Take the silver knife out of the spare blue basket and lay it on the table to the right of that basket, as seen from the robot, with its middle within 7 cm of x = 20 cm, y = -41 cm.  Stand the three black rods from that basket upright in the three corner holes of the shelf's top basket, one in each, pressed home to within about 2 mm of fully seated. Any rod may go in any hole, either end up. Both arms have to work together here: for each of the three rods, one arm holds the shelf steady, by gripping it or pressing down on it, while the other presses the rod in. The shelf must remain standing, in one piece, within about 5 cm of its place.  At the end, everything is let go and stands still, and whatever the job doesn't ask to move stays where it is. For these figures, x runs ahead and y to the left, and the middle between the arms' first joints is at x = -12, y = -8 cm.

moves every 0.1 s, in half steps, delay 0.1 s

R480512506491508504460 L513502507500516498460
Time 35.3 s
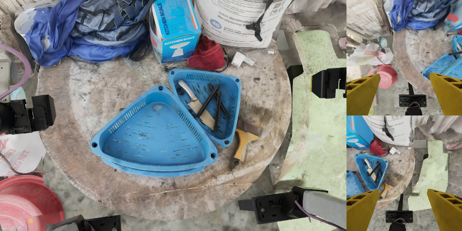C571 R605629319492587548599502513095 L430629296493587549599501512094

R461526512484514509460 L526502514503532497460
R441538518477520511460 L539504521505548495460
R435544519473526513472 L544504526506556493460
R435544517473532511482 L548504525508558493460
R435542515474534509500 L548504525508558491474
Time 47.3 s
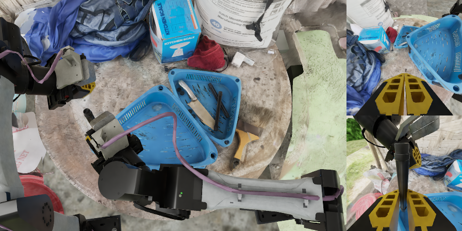C571 R467634289437531571576506564012 L464638315570567525523511403000

R474468480521496515490
R479474483519496514490
R481480482519496514490
R487480485514496513490
R490480488511498515490
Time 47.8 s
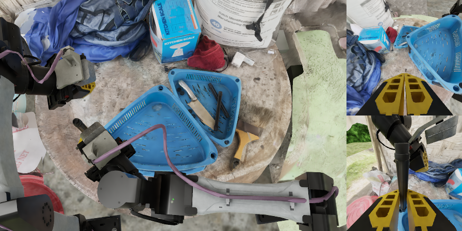C571 R463635286434523572574499568012 L464638315570567525523511403000

R492480490509498516490
R494484490507498516490
R494486489505498515490
R496482489503498515490
R496478489503500515490
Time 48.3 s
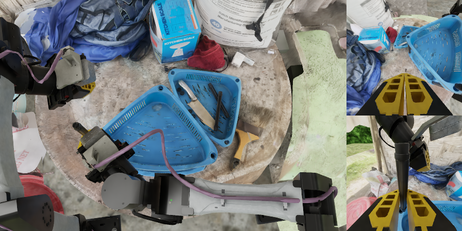C571 R463637286433519572573496568012 L464638315570567525523511403000

R496474489501500513490
R496474489501500513490
R496476489501498513490
R494476489499498512490
R496480489500498510490
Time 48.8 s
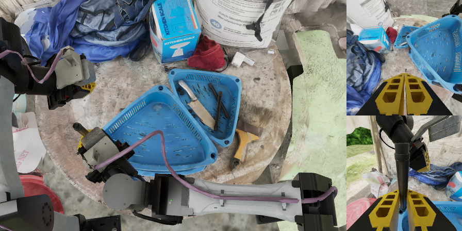C571 R462636286433517572573497568012 L464638315570567525523511403000

R499484494500500508490
R500488498
R502492500
hold
hold
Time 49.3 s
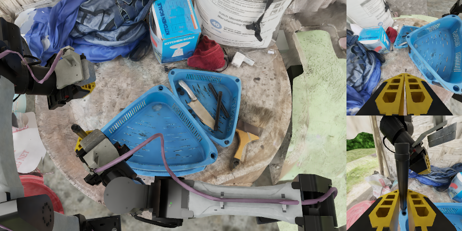C571 R462634285432514572573500568012 L464638315570567525523511403000

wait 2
R502502500 L530508494490502488500
R502506500498500500490 L558518488480502477500
R500504500 L562518487481502475500
R500504500 L572512489480500469500
R500504500 L577506492479498465500
